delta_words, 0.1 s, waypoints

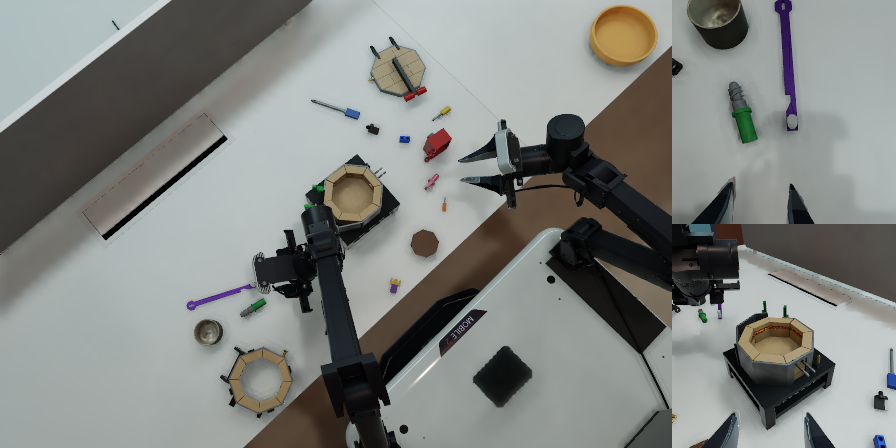R 232 978 322, -96 27 -5, -5 0 100, 38. L -146 1109 122, -64 74 -20, -23 7 97, 30. Camera 1200, -2 98 22, 100 2 0

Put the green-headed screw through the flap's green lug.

R left 2 up 5 near 7 ccw 2 tipleft 1 open 1 L left 14 down 21 near 12 tipaway 3 ccw 12 tipleft 3 open 1
